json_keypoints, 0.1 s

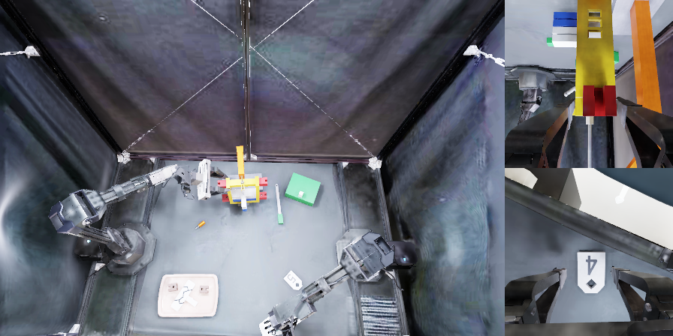R -255 -136 43, -16 -8 -98, -40 92 -1, 59. L 217 76 198, 7 -77 -64, 100 9 0, 42. Camera -241 -32 1236, 45 1 -89, 2 -100 0
{"right": {"points": [-236.4, -126.6, 161.5, -239.7, -172.2, 43.8, -271.2, -100.2, 43.1]}, "left": {"points": [208.6, 167.9, 274.8, 247.5, 78.6, 198.2, 186.1, 73.4, 198.0]}}

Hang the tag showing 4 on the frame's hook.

{"right": {"points": [-233.9, -129.3, 143.9, -236.7, -176.2, 26.5, -268.6, -103.1, 25.2]}, "left": {"points": [208.6, 167.9, 274.8, 227.0, 76.9, 198.1, 206.6, 75.1, 198.1]}}
